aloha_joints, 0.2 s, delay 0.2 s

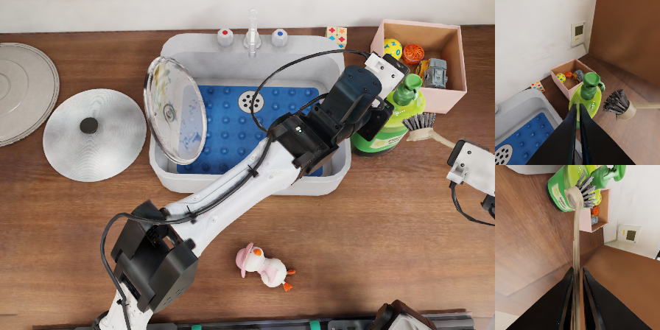R joints -34 63 75 -62 -10 -99, 251 -389 294, 62 -21 -76, 70 -29 65, 14. L joints -51 120 108 -13 -3 -3, 402 -231 268, 61 -68 -42, -73 -68 4, 5. Camera 31 16 894, 36 -2 -93, -3 -100 1
[-0.894, 2.101, 1.891, -0.219, -0.044, -0.055, 0.05, -0.599, 1.101, 1.311, -1.077, -0.180, -1.734, 0.14]

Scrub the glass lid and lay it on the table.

[-0.749, 1.705, 1.527, -0.376, -0.108, -0.265, 0.21, -0.513, 1.199, 1.676, -1.521, -0.370, -0.967, 0.00]
